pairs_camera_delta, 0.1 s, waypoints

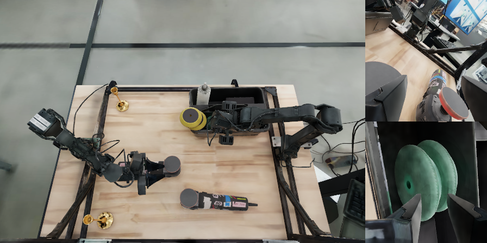R 180 3 1020, -21 -5 98, 9 -100 -3, 25. L -81 195 863, 99 -4 14, 14 46 -87, 52. Camera 1040, -1 -42 -91

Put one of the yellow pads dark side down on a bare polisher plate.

R: position x=+0 y=-1 z=-7 rotation rx=+0.0 ry=+0.4 rz=+0.0 grip=-1 | L: position x=+0 y=-19 z=+5 rotation rx=-3.8 ry=+0.2 rz=-0.3 grip=-1
